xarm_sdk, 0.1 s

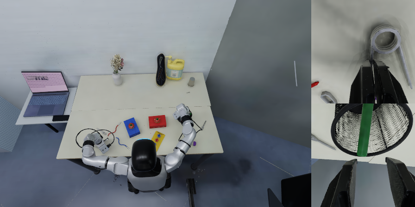R 398 -301 134, 28 -42 -86, 91 39 11, 28. L 222 346 15, 8 6 -100, -61 80 1, 2. Camera -195 -49 1213, 54 -1 -84, -5 -100 -1
right.set_servo_cartesian([397.7, -301.0, 134.0, 172.6, 29.5, 109.5])
right.set_gripper_position(289)
left.set_servo_cartesian([221.5, 346.0, 15.5, 179.7, 5.7, -142.7])
left.set_gripper_position(25)

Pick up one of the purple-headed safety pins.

right.set_servo_cartesian([379.8, -273.0, 150.3, 173.9, 23.6, 111.1])
right.set_gripper_position(292)
left.set_servo_cartesian([221.4, 346.0, 16.3, 179.7, 5.6, -142.7])
left.set_gripper_position(0)
